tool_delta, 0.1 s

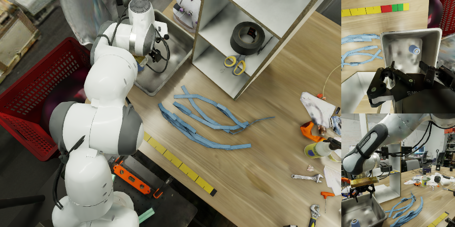R -93 1087 541, 1 100 -3, -72 2 69, 79. Camera 1320, 1 97 24, 100 -1 0

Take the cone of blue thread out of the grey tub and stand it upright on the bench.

R498575551498499501500
